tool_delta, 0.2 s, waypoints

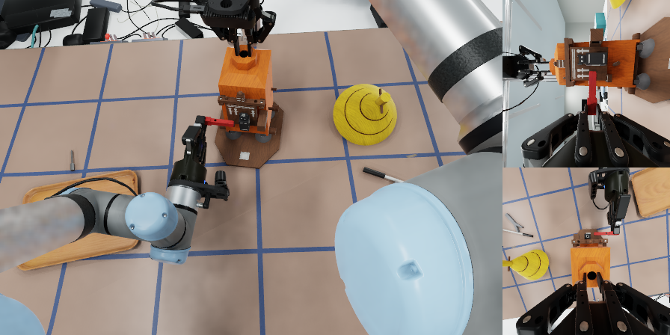R -43 508 512, 1 100 1, -99 0 16, 25. L -153 645 420, 14 -1 99, -1 100 1, 20. Camera 798, -5 91 42, 100 5 0

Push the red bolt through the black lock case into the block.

R501501504500501500499 L503504502499500500481
